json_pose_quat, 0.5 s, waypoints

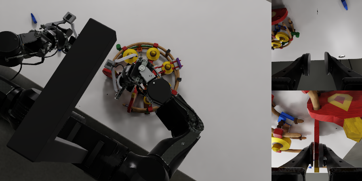R 250 90 88, -2 47 -88, -100 -4 0, 10. L 266 273 202, 57 -4 -82, 7 100 0, 32. Camera 38 -107 1193, 18 11 -98, 53 -85 0
{"right": {"position": [0.250, 0.090, 0.088], "rotation": [0.166, -0.700, 0.672, 0.176], "gripper": 0.010}, "left": {"position": [0.266, 0.273, 0.202], "rotation": [0.302, 0.031, 0.953, -0.009], "gripper": 0.032}}

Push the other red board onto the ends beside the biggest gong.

{"right": {"position": [0.263, 0.088, 0.084], "rotation": [0.170, -0.699, 0.673, 0.172], "gripper": 0.000}}
